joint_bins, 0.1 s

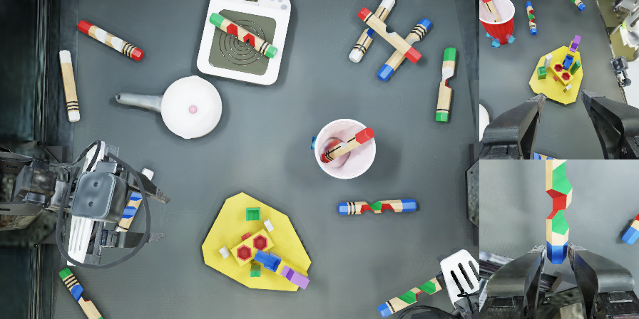R joints 46 -19 51 -6 56 22, -144 -311 75, 5 7 -100, 88 47 8, 22. L joints 5 -35 43 -25 35 18, -30 140 249, -20 -75 -63, -98 9 20, 38. Camera 7 -5 863, 7 6 -100, 0 -100 -6

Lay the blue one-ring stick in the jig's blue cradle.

122 129 123 123 133 130 0 132 137 121 122 132 129 154
